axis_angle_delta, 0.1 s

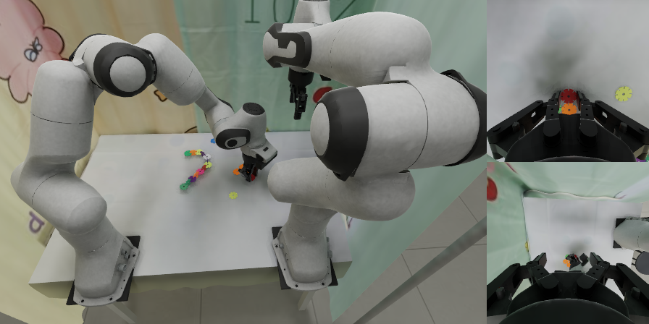R 328 -315 308, 0 1 -100, -100 3 0, 85. L 292 -174 20, 1 0 -100, -70 71 -1, 30. Camera -404 -96 863, 67 -4 -74, -7 -100 0

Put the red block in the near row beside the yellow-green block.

left position: -0.1 -0.1 2.6; rotation: 0.20 0.61 -0.77 0.2; gripper: 1.7
